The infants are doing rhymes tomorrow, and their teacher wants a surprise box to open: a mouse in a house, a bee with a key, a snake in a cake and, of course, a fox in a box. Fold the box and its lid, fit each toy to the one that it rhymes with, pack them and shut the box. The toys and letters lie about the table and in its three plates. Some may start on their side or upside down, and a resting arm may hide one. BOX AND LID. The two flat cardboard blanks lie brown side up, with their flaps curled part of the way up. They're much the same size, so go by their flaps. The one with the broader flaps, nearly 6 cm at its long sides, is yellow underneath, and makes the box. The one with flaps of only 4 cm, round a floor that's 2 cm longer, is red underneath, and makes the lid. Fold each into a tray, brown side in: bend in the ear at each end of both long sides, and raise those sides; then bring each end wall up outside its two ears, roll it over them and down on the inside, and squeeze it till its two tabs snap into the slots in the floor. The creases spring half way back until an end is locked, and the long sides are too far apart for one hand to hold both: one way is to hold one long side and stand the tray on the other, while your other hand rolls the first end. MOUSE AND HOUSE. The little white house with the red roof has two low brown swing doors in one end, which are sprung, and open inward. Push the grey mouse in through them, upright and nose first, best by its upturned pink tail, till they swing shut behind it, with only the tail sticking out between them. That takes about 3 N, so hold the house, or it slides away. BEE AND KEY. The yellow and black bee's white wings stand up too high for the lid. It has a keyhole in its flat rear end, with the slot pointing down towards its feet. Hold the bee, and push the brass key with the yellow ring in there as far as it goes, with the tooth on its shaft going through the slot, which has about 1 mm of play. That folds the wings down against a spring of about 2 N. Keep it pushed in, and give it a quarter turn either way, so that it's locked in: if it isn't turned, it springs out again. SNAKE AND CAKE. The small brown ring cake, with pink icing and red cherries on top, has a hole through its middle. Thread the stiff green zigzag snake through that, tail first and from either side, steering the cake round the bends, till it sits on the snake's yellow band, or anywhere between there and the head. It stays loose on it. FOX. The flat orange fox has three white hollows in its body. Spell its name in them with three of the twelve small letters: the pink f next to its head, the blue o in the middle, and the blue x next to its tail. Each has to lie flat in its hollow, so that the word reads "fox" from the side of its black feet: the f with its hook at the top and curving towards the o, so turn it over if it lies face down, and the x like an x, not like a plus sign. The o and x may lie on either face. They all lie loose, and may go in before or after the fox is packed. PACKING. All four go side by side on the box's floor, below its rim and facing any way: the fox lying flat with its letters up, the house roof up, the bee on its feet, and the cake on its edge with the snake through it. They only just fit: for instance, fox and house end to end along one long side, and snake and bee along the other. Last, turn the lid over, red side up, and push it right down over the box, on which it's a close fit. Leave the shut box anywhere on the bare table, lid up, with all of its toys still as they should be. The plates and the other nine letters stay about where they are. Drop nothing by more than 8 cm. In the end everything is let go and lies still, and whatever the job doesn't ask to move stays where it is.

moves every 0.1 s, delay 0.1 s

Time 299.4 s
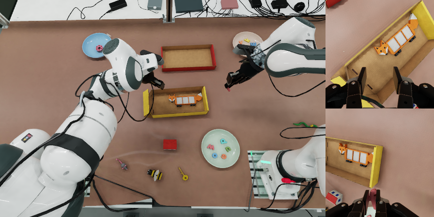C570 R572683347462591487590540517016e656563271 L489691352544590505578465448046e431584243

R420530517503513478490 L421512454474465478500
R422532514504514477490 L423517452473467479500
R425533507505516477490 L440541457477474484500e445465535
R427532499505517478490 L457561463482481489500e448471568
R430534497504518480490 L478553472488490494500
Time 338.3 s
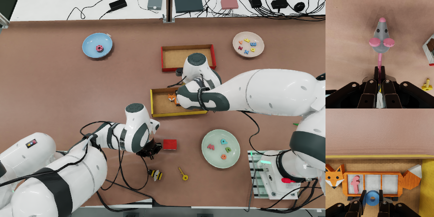C570 R529720347499600499600501505025e588580277 L482723266511589455597500525006e420577233

R498507504 L509509500
R499502503 L509509499
R500498501 L507510501
R500496500 L503509503
R501496499 L500507504
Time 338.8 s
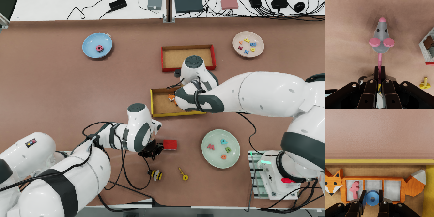C570 R528723348501600500600499506025e585582277 L484724265512588453597500525006e422579233

R501497498 L499504503
R501497497
R501497497
R501497497 L499498500
R501497497 L499498500
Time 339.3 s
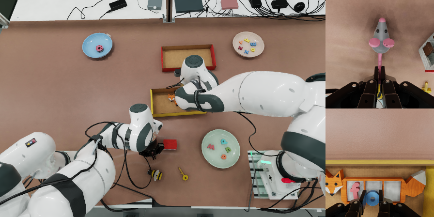C570 R528723348500600500600500505025e585582277 L484726266511588454597500524006e425582231

R501497497 L499498500
R502498497 L499498500
R503499497 L499498500
R503500497 L499498500
R503501497 L499498500
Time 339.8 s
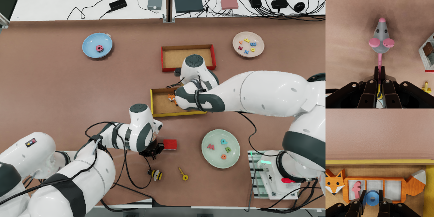C570 R528722348500600500600500505025e586581277 L484726266511588454597500524006e425582231

R502501498 L499498500
L499498500
L499498499
L499498499
L499498498
